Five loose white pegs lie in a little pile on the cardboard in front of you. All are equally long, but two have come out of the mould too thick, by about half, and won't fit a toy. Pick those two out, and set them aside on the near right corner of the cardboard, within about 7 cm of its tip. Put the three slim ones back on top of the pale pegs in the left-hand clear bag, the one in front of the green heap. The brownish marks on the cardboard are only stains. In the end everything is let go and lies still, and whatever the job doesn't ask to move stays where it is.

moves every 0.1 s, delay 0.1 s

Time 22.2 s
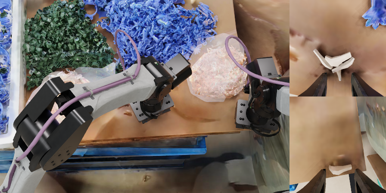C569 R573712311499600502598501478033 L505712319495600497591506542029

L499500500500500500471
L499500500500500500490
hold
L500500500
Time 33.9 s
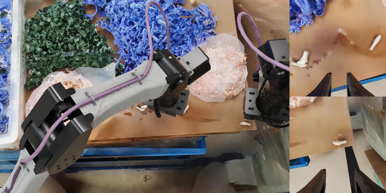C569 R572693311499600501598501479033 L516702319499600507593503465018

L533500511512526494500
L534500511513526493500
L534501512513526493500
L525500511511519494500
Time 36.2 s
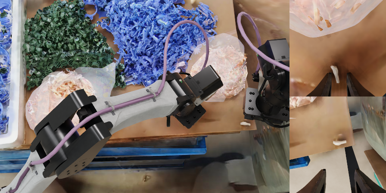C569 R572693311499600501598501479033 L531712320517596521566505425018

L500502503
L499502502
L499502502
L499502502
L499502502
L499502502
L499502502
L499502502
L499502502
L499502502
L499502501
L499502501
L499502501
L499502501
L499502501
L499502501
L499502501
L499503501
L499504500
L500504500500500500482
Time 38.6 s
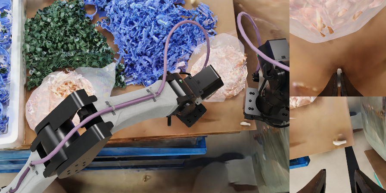C569 R572693311499600501598501479033 L531712322518596523566506425003

L498505496
L498504496
L498505496
L498504496
L498504496
L498505496
L498505496
L498504496
L498504496
L498504496
L498504496
L498504496
L498504496
L498504496
L498505496498501501514
L498505496498501501511
L498506496498500501508
L496506496
L496506496
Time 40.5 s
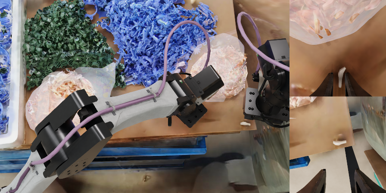C569 R572693311499600501598501479033 L532712322519595523566506425014

L496506496
L496506496
L496506496
L496506496
L496506497
L496506497
L496506496
L496506496
L496506496
L496506496
L496506496
L496506496
L498506498499500501500
L500505499499500500500
L500505499
L500505498
L500505499499500500487
L499506499499500500487
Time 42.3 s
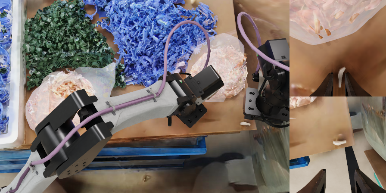C569 R572693311499600501598501479033 L532712322519595524566506425010

L499506498499500500495
L499505497499500500495
L499506497499500500495
L499505497
L498506498
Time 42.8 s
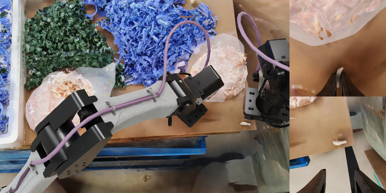C569 R572693311499600501598501479033 L532712322519595524566506425006

L498506498
L498506498
L499506497
L499506497
L499506497
L498505498
L498506498
L498506498
L499506497
L499506497
L499506497
L498495498
L498485498
L488474498499503503495
L478464499500505505495
L474458500501506505495
L464457503502507505495
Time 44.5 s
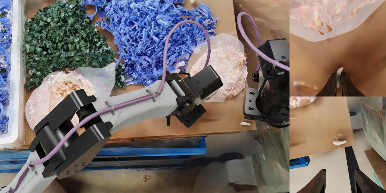C569 R572693311499600501598501479033 L529712321516596522563507423006

L460457506504508503495
L456460507506509503495
L455464508506510503495
L457466508507511503495
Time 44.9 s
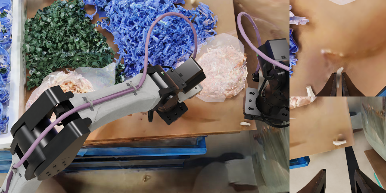C569 R572693311499600501598501479033 L515707322510597521557511419006

L458467508507511502495
L474469508507508500495
R493500501500503500500 L475469510507508500495
R485500502500505500500 L473471511508509500495
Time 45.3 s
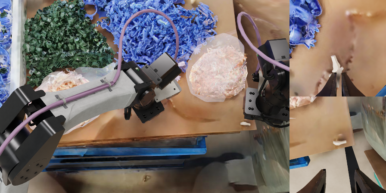C569 R572693311499600501598501479033 L501705323505598521550516415006

R479499504500507500500 L462472509507510501496
R485499504500506500500 L472472510507507500496
R478499506500510500500 L475471511508508499495
R470499506500513500500 L474473510508509500495
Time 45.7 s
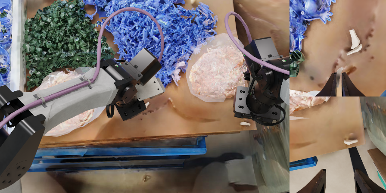C569 R566693312499600501597501476033 L489704324503597522543519412006

R459498508500516500500 L465475508507510501495
R470499505500514500500 L472475510507508500496
R471499505500516500500 L473476511508508500495
R469499505500517500500 L472477510508509501495
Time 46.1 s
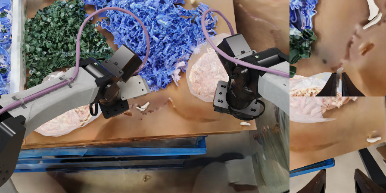C569 R555693314499600502594501467033 L479703325501597523536522409006

R460499507500518499500 L465478509508510502496
R470499505500515499500 L472478510508508501496
R472500504499516499500 L474480511508509501496
R471500504499517499500 L474483510508509501496
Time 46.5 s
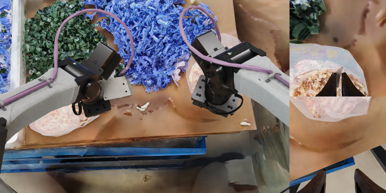C569 R543693317499600503590502456033 L467703326498597525528524407006

R463499507499518499500 L468486510508510502496
R471500503499515499500 L475484510508508501496
R472501502498516498500 L483487511508508501496
R472501502498517498500 L490490512508508500496
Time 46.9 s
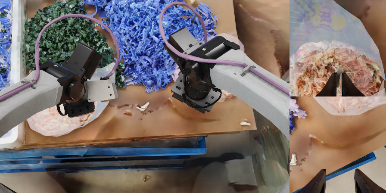C569 R531692319498600503584503445033 L457705327496596526521526406006

R463501505498517498500 L489494511508507500496
R473502502498514498500 L491492511507505500496
R474503501498515497500 L497490511507503499496
R474504501497516497500 L503489511507502497496
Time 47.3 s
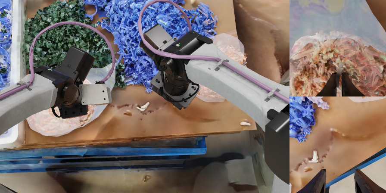C569 R519692322498600504576504435033 L453708327496596528514528405006

R469504503498516497500 L504492509506501497496
R475505501498513497500 L504492507505500497496
R484509499497512496500 L504492506504500497496
R490511499497511496500 L504493505504500498496
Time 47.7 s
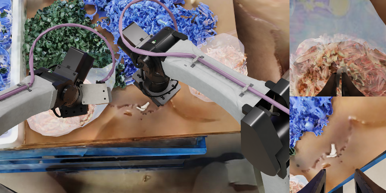C569 R508693324498600504568504427033 L453708329497595531513531406006

R491513500497510496500 L505493504503499498496
R492512498498509496500 L505494504503499498496
R496509498498507497500 L504492505503499498496
R501509497498505497500 L504491505503499498496
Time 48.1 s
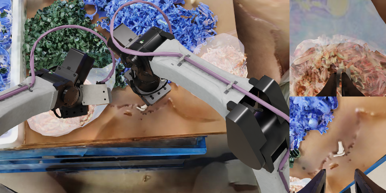C569 R503696324499600503562503421033 L453710329497595531513531406006

R503510498499503497500 L504490505503499497496
R504512499499502497500 L504490505503499498496
R504515499499502497500 L504490504503499498496
R504517498499502497500 L504490504503499498496
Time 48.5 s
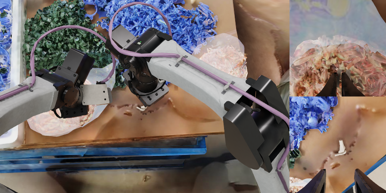C569 R502696324499600503560503420033 L453710329497595531513531406006

R506518498498501497500 L504489504503499498496
R506516497498501496500 L504489504503499498496
R506514497498501496500 L504490504503499498496
R506512497498501497500 L504489504503499498496
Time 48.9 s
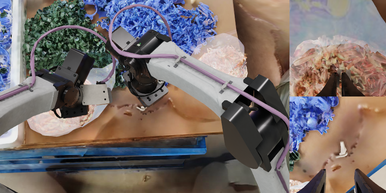C569 R502698325499600503559503419033 L453710329497595531513531406006

R506510497499501497500 L504489504503499498496
R506510497499501497500 L504489504503499498496
R506509497498501497500 L503490504503499498496
R506508497499501497500 L503490504503499498496
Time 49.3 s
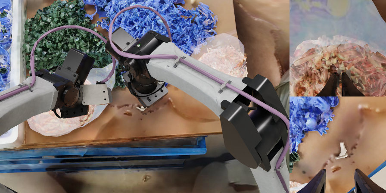C569 R502699325499600503559503419033 L453710329497595531513531406006

R506508497499501497500 L504490504503499498496
R506508497499501497500 L503490504503499498496
R506508497498501496500 L503490504503499498496
R506508497498500496500 L503490504503499498496
R506508497498500497500 L504490504503499498496
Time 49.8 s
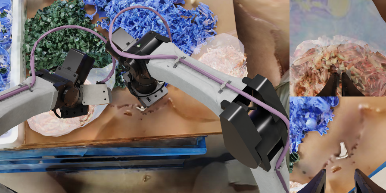C569 R502699325499600503559503419033 L453710329497595531514531406006

R506507497499500497500 L504490504503499498496
R506506497499500497500 L503490504503500498496
R506505497499500497500 L503490504503500498496
R505504498 L503490504503500498496
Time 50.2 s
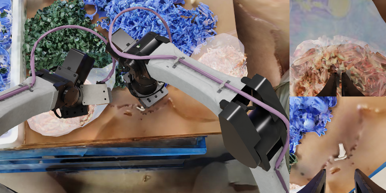C569 R502700324499600502559502419033 L453710329497595531514531406006

R505504498 L503490504503500498496
R505504498 L503490504503500498496
R505504498 L503490504503500498496
R505504498 L503491504503500498496
R505504498 L503493503
R504504499 L502496502
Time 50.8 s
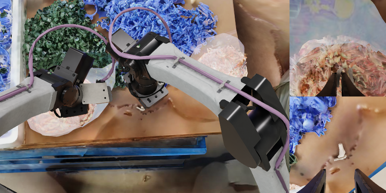C569 R502700324499600502559502419033 L454708329498594533514533407006

R504503499 L502498501
R504503499 L502498501
R504503499 L502498501
R504503499 L502498501
R504503499 L502498501
R504503499 L501498501
R504503499 L501498502
R504503499 L501499501
R503503499 L500499501
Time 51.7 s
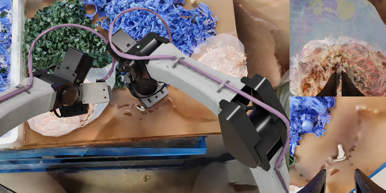C569 R503700324500600502559501419033 L454708330498594534515533407006

R502502499
hold
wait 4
R500509500 L500499501500500500514
R500518500 L500500501500500500509
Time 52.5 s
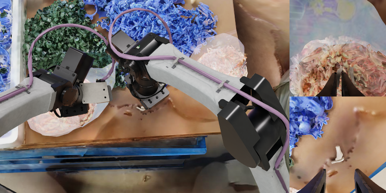C569 R504701324502600501559500419033 L454707330498594534515534407006

R499517501 L500500501500500500506
R496517503501499501500
R494513505502498503500
R494512506503497503500
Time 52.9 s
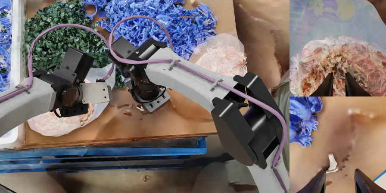C569 R505707322504600499559497419033 L454707330498594534515534407014

R494511505502497503500
R494510505502498503500
R494509505502499503500
R494509505502500503500
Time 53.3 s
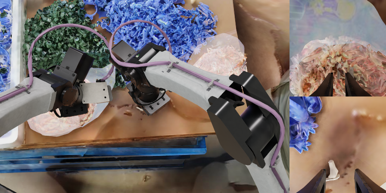C569 R505710322504600499560497420033 L454707330498594534515534407014

R494506505502500503500
R494505505502500503500
R495504504502501502500
R495503504
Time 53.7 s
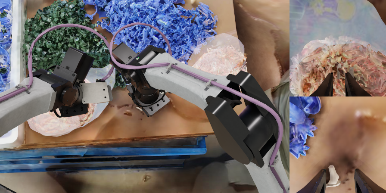C569 R505713322503600500560498420033 L454707330498594534515534407014

R496502504
R496501504
R496500504
R496500503
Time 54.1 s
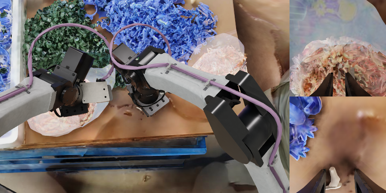C569 R505713323503600500560498420033 L454707330498594534515534407014

R496500503
R496500503
R496500503
R496500503
R496500503
R496500503
R496500503
R496500503
R496500503501500502473
R496500503501500502473
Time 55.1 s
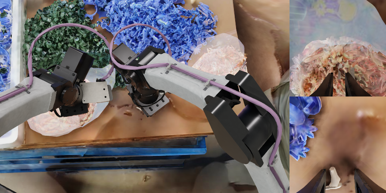C569 R504713323503600500559499419026 L454707330498594534515534407014

R499500501500500501488
R501500499499500500495
R502500498499500499495
R503500497499500499495
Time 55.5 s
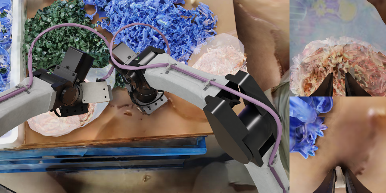C569 R503714324501600502559502419012 L454707330498594534515534407014

R503500497
R503500497
R503500497
R503499497
R503500497
R503500497
R503499497
R503500497
R503500497
R503500497
R503500497
R503500497
R503499497
R503489497
R503478497
R508465497499497499490
R511451498499494500490
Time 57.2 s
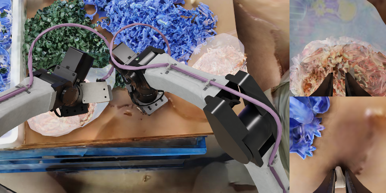C569 R504713323502600501559499419012 L454707330498594534515534407014

R509444502501493502490
R519448504503490504490 L500492500
R531459504503488504490 L500484500
R544471502502487503490 L500478500
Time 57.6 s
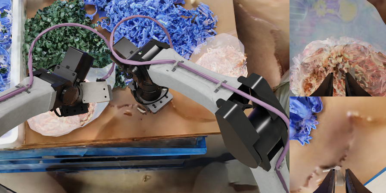C569 R508704322503600500564498423012 L454707330498594534515534407014

R548481502501486502490 L506471497497504501500
R544484503502484503490 L512465493495508501500
R540485505504483505490 L518462491493511502500
R538485506505483505490 L527472485491514502500
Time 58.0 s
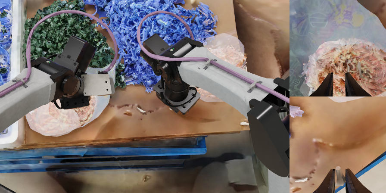C569 R525702319505600496572494431012 L457699333499594533512533406014

R538486507505483506490 L533484480489515503500
R538487507505482505490 L537495477487516503500
R539489507505482505490 L538503477485516504516
R539490507505482505490 L537504479485516504516
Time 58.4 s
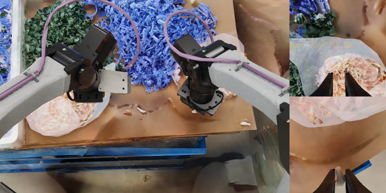C569 R540702318504600496580495441012 L470691331502596528496529404017

R539490507505482505490 L538502480486515504509
R539491507506482504490 L538502480487515504500
R539493507506481504490 L537503479487515504500
R539494507506481504490 L536505479487516504500
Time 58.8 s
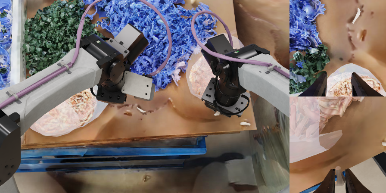C569 R554702316503600496587496451012 L484692328503598519480520404029

R539497507506481504490 L530509479486515504500
R537499508506481503490 L524511479487514503500
R532500508506482503490 L517512479487513502500
R522497510506485503490 L510509481489510502500
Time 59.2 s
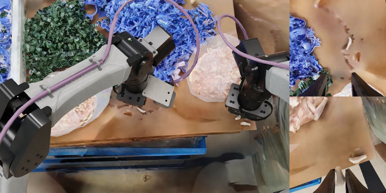C569 R568705315501600496593497463012 L496694325504599511466511407029

R515500511507487503490 L504509485492506502500
R511501511507488503490 L500509488494503502500
R510503510506490502490 L497510489495502503500
R509502511506492502490 L497511490496501503500
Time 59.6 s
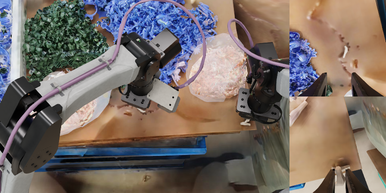C569 R574708315501600496596498473012 L498696323504600506461507408029

R505499512506494502490 L497510490496501502500
R502501510505496502490 L497510491497501502500
R499502509505497502490 L496511491497500503500
R499504508504498502490 L495512492497500503500
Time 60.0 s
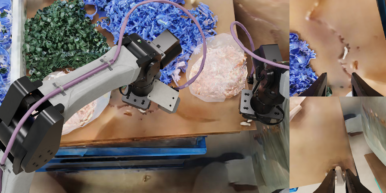C569 R575710316500600498598499478012 L498697323503600506460507408029

R498503508503499502490 L495511492497500503500
R498503508503500502490 L494511492497500503500
R497504508503500502490 L494510492497500503500
R497502507503500502490 L494509492497500503500
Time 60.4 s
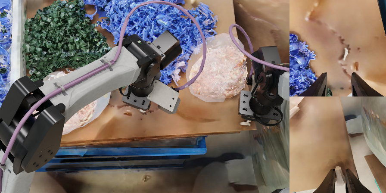C569 R575712316500600499598499479012 L498698323504600506460507408029

R498501507503500502490 L494508492497500503500
R499500506 L494508492497500503500
R499498505 L495507492497500503500
R498497506 L497504494498500502500
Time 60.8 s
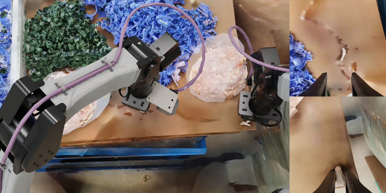C569 R575713316500600499598499479012 L497699323502600505460506408029

R498497506 L498503495
R498497506 L498502496
R498497506 L497502496
R498497506 L497502496
R498497506 L498502496
R498497505 L498502496
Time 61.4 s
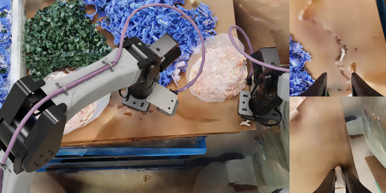C569 R575713316500600500598500479012 L497699322502600505460505408029

R498497504 L498502496
R499497504 L497502496
R499497504 L497502496
R499497504 L498502496
R498497504 L498502496
R498497504 L498502496
R498497504 L498502496
R498497504 L497502496
R499497504 L497502496
R499497504501500501514 L497511496499501502500
R499497504501500500509 L498519496499502501500
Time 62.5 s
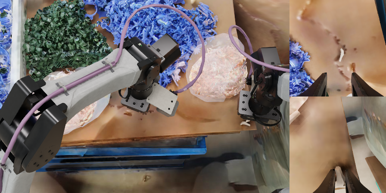C569 R575713317500600500598500479012 L497700322502600504460505408029

R499497504501500500506 L498518496
R499497504 L500518498500503501500
R500497503 L502515500501505500500
R500498503 L503515501501505499500
